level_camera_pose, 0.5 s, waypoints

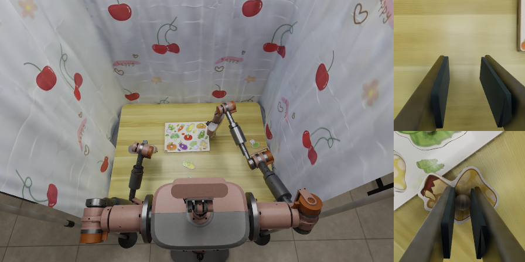R 95 1322 711, -7 100 7, 55 -2 84, 12. L -313 1292 564, -1 94 34, 100 0 2, 25. Camera 1382, -1 88 48, 100 1 0
R524831428493600507555498584012 L422823391499594534600500502025

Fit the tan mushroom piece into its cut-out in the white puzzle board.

R514833419492600502500498600009 L422823391499594534600500502026
